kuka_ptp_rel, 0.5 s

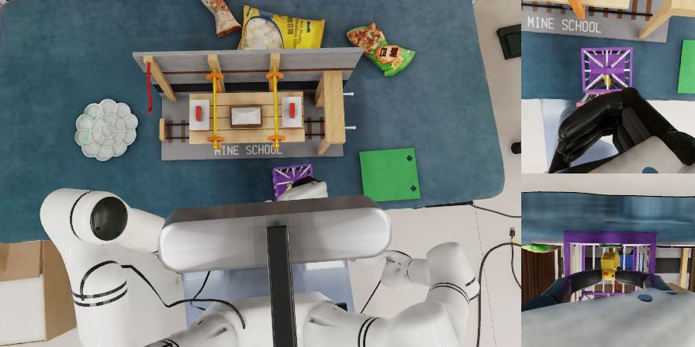R joints 19 -111 -4 -50 -132 77 -98, 293 -96 49, 96 2 -27, -2 100 -1, 15, tips 2 103 113, -13 119 145, -18 70 92, -34 75 80, -51 77 69. L joints -102 -74 -1 -119 42 45 66, 268 -96 196, 17 0 -99, 0 -100 0, 15, tips -2 100 114, 16 117 144, 20 69 88, 37 74 78, 53 78 69. Camera 193 3 1127, 15 -1 -99, -10 -100 0

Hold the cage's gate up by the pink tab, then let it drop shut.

R: PTP_REL {A1 0.29, A2 -0.34, A3 0.09, A4 0.88, A5 0.03, A6 0.41, A7 0.51}
R: GRIP(6.6)
L: GRIP(0.0)
